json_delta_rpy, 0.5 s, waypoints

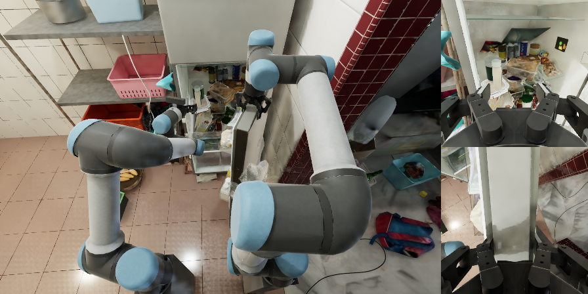R 488 -177 425, -3 -1 -100, -44 -90 2, 50. L 767 109 262, 88 -34 -34, -36 -93 3, 70. Camera -104 -13 973, 62 -4 -79, -7 -100 0

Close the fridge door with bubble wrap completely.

{"right": {"position": {"x": 79.3, "y": 116.2, "z": -3.3}, "rotation": {"roll": -0.2, "pitch": -0.1, "yaw": -18.0}, "grip": 0.12}, "left": {"position": {"x": -161.6, "y": 40.8, "z": 94.2}, "rotation": {"roll": -3.4, "pitch": -9.4, "yaw": -24.1}, "grip": 1.00}}
